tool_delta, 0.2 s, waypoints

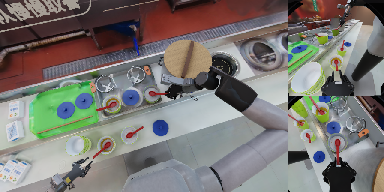R 132 727 276, -49 87 10, 20 -1 98, 12. L -306 823 -85, 58 50 65, 75 1 -67, 24. Camera 845, 0 94 34, 100 0 0

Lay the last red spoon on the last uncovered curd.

R497500506500500500513 L500500500500500500499
